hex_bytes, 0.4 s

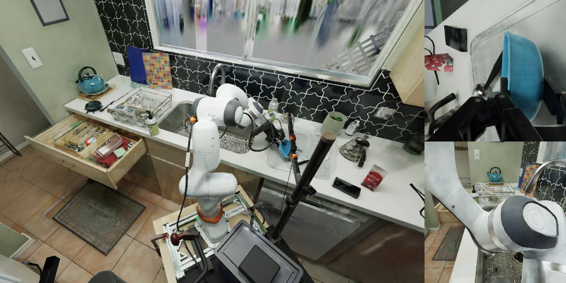R 433 835 836, 62 54 -57, -44 84 31, 39. Camera 1169, 1 69 72, 100 -1 0

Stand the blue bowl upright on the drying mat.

7FA8698A680D7EF808FDF
